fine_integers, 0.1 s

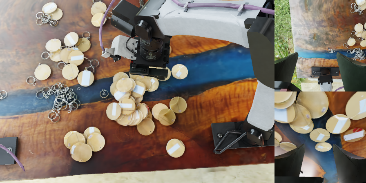R 205 -144 42, 0 0 -100, 99 -17 0, 62. L 278 426 313, 51 2 -86, 1 -100 -2, 87. Camera -104 -51 715, 34 -3 -94, -7 -100 0
20510,-14396,4165,-24036,-20223,67,6177,27839,42627,31258,-30100,-149,-8338,8700

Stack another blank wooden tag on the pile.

20654,-15028,3318,-23906,-20498,300,6248,27837,42623,31272,-30100,-148,-8346,8700
